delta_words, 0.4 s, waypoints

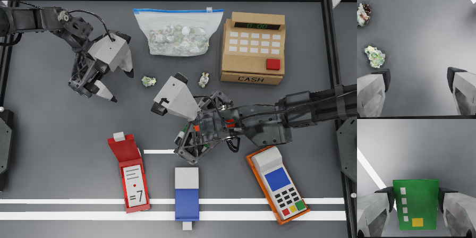R 26 767 203, -22 95 20, 54 -5 84, 45. L -136 752 298, 45 85 -28, -51 -2 -86, 61. Camera 826, -1 96 28, 100 1 0

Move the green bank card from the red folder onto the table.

R left 3 down 9 away 3 tipnear 12 ccw 2 tipright 13 close 45 L right 2 up 2 away 2 tipaway 1 open 1
